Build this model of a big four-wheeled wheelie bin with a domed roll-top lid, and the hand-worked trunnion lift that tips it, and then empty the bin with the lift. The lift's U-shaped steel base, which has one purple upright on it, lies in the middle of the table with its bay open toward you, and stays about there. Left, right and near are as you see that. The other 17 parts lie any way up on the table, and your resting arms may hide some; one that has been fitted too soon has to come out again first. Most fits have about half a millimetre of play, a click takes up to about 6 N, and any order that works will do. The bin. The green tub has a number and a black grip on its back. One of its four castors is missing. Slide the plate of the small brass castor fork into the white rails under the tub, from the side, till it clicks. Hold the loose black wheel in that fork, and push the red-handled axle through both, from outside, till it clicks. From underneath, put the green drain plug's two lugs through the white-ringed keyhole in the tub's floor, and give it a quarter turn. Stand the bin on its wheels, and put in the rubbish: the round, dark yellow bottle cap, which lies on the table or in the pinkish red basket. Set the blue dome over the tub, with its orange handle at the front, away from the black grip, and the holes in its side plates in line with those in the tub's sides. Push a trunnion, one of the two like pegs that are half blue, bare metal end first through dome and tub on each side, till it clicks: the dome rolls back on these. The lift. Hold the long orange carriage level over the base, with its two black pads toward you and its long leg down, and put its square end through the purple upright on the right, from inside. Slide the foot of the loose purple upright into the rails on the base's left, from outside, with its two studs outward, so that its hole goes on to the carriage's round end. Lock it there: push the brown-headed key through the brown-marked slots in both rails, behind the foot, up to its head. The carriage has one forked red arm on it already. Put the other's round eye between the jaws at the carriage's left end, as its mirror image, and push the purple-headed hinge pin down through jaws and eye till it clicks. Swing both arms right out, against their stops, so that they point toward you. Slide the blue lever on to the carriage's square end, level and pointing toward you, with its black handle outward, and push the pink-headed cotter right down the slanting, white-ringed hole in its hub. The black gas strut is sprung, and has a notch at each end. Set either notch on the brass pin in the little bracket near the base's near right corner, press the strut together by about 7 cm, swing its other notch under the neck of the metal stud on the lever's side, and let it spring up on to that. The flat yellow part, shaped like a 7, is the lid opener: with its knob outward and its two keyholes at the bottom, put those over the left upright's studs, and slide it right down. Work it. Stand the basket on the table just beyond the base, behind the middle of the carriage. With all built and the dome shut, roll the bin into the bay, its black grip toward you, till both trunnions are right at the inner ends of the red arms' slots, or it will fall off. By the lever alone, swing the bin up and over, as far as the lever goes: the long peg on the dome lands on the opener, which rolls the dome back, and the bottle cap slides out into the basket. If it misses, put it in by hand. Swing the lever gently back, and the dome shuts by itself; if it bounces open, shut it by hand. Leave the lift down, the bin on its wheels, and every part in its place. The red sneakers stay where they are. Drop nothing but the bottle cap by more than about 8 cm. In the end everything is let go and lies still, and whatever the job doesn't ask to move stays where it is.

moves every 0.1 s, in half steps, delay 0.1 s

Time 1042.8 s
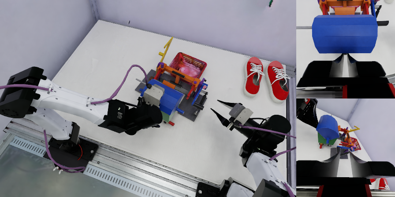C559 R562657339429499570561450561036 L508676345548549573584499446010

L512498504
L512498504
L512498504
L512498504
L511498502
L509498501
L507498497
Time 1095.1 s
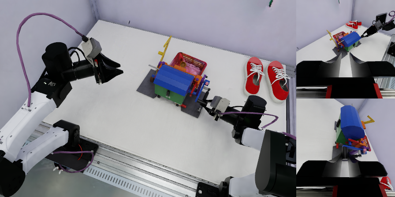C559 R556675352423515562547449572018 L479636367593507537537499407028

R493500477499494503490
R493500477499494503490
R493500477499494503490
R493502477499494503490
R493502477499494503490
R493502477499494503490
R493502477497494503490
R493502477497494503490
R493502477497494503490
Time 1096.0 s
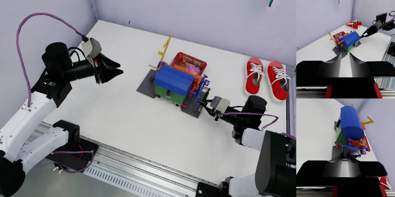C559 R556675352423515562547448572018 L479636367593507537537499407028

R494502479497494503490
R493502477497494503490
R494504479498494505490
R494506479496494506490
R494508479494494507490
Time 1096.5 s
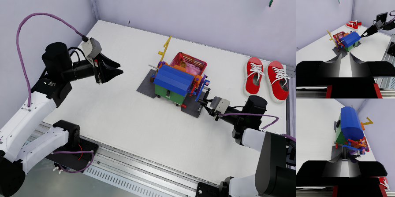C559 R556674352423515562546447571018 L479636367593507537537499407028

R494508479494494507490
R494510483494494507490
R491514486494494507490
R492514490494494507490
R491516493494494507490
R491512493496494506490
R491506493498494505490
R493502492500494504529
R493500492500494504529
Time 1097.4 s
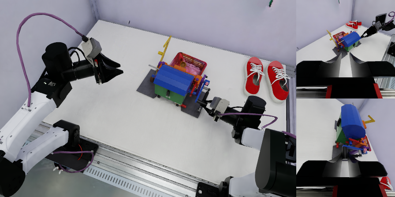C559 R557676352423516562547449572019 L479636367593507537537499407028

R491500493500494504527
R475500484498486507500
R464498479499480509500
R461498476499478509500
R458498475499476509500
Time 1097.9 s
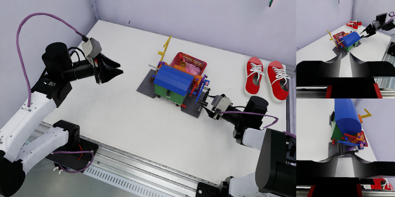C559 R561677355429518568551447568046 L479636367593507537537499407028

R458498475499476509500
R458498475500476511500
R458498475500476511500
R458498475500476511500
R458498473497476510500
R458500473497476510500
R460500473497476510500
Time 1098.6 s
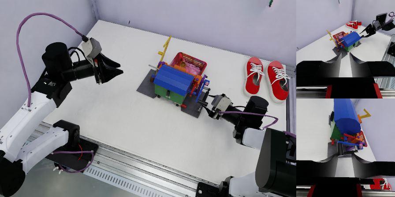C559 R561676355429518568551447567046 L479636367593507537537499407028

R460500473497478510500
R460500473495478510500
R460500473497478510500
R460500474497478510500
R460500474497478510500
R460500474497478510500
R460500474497478510500
R460500474497478510500
R462498474497478510500
R465498477497480510500
R474496482498482507500
R479496484498486507500
R482498486498488507500
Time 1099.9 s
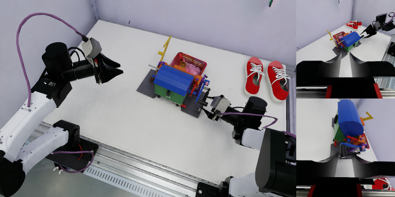C559 R559677353426517565550448570046 L478636367593507537537499407028

R482498487500488504500
R482498487500488504500
R483496489500488504500
R483496489500488504500
R483496489500488504500
R491496486500488504500
R498498484500490504500
R512498481501490502500
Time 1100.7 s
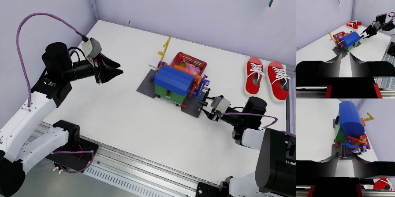C559 R558677352424516563549450571046 L478636367593507537537499407028

R526496479503494501500
R543496477504494499500
R548490475506494498500
R545472477507492497500
R538456475510492498500
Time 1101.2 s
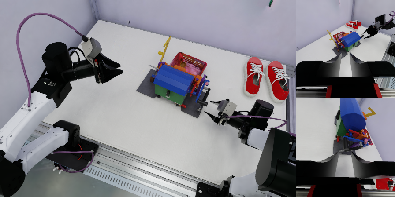C559 R566679349425518564550453572046 L478636367593507537537499407028

R525446476510490498500
R518442474509492501500
R512448474505492502500
R508450476506492504500
R505454479506492504500
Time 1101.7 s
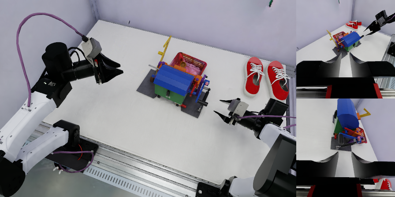C559 R572673346425519563548450572046 L478636367593507537537499407028

R504456481506494504500
R502460482506494504500
R501462485507496506500
R500462489508496505500
R499466492508496505500
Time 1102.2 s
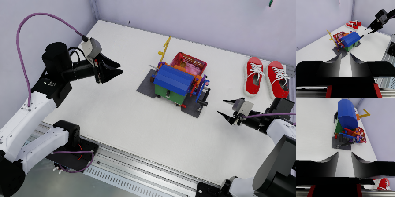C559 R573670345425520562547451573046 L478636367593507537537499407028

R499464496510496505500
R499464498512496504500
R499466498512496504500
R500466500512496504500
R500466500512498504500
